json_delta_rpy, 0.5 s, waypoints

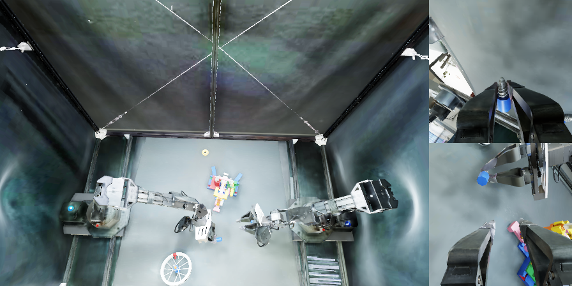R -44 -130 135, -10 85 -51, 70 43 57, 27. L -102 -22 74, -52 -36 -77, 85 -12 -52, 10. Camera -202 5 1269, 43 -2 -90, 2 -100 3

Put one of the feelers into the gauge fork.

{"right": {"position": {"x": -24.4, "y": 9.1, "z": -23.0}, "rotation": {"roll": 3.7, "pitch": -17.4, "yaw": 12.1}, "grip": 0.46}, "left": {"position": {"x": -1.6, "y": 1.0, "z": -5.0}, "rotation": {"roll": 0.9, "pitch": 1.0, "yaw": 1.0}, "grip": 0.00}}
